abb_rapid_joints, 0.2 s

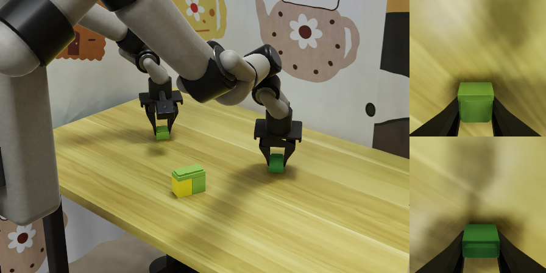R joints -34 12 -28 -63 -1 68 -34, 546 -182 20, 15 9 -98, 50 -86 0, 31. L joints -57 18 -77 -49 -23 -13 -55, 510 133 20, 1 0 -100, -75 66 -1, 31. Camera -566 -865 685, 71 57 -42, 63 -78 0
T_ROB_R: MoveAbsJ [-33.8,12.1,-27.9,-63.4,-1.2,68.3,-33.7], vmax, fine, tool0;
T_ROB_R: g_MoveTo 30.9;
T_ROB_L: MoveAbsJ [-56.7,17.8,-77.1,-48.7,-22.5,-13.2,-54.8], vmax, fine, tool0;
T_ROB_L: g_MoveTo 30.6;

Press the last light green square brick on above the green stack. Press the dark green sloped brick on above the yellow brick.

T_ROB_R: MoveAbsJ [-33.6,11.9,-27.6,-63.0,-1.2,68.5,-33.5], vmax, fine, tool0;
T_ROB_R: g_MoveTo 0.0;
T_ROB_L: MoveAbsJ [-56.4,17.8,-77.7,-48.8,-22.5,-12.9,-55.0], vmax, fine, tool0;
T_ROB_L: g_MoveTo 0.0;
